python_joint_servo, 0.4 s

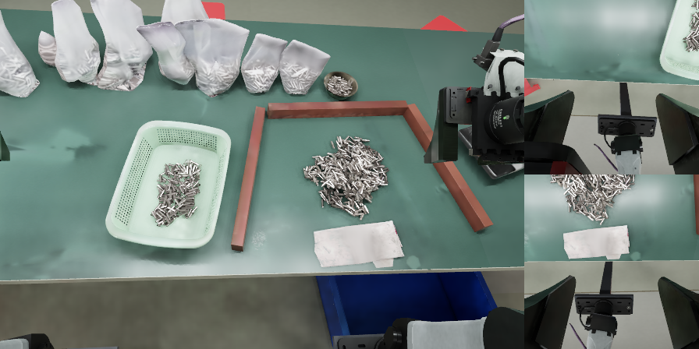R joints -12 86 110 -88 -6 -9, 272 -357 314, 46 1 -89, -2 -100 -2, 87. L joints 11 85 111 -88 4 10, 271 356 317, 46 2 -89, 1 -100 -1, 87. Camera 2 3 736, 48 -10 -87, -5 -99 9
right.servo_j([-0.210, 1.494, 1.922, -1.531, -0.103, -0.160])
right.gripper.move(0.087)
left.servo_j([0.199, 1.489, 1.933, -1.537, 0.076, 0.168])
left.gripper.move(0.087)

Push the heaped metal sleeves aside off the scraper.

right.servo_j([-0.136, 1.545, 1.873, -1.511, -0.129, -0.269])
right.gripper.move(0.071)
